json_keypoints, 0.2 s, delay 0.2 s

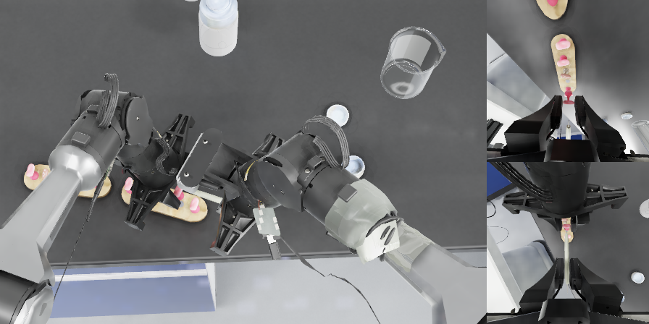R 301 16 118, 14 32 -94, 89 -45 -2, 7. L 336 86 67, -10 -26 -96, 89 -45 3, 18. Camera 11 13 1044, 35 -2 -94, -5 -100 0
{"right": {"points": [284.1, -22.4, 230.4, 289.4, 21.9, 118.2, 313.2, 9.8, 117.7]}, "left": {"points": [348.2, 117.3, 182.2, 352.9, 77.7, 67.4, 319.1, 94.8, 66.4]}}

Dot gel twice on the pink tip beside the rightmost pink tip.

{"right": {"points": [284.2, -22.5, 232.9, 293.3, 21.8, 121.3, 311.1, 12.8, 121.0]}, "left": {"points": [347.4, 118.2, 186.0, 345.7, 81.4, 71.2, 325.0, 91.8, 70.6]}}
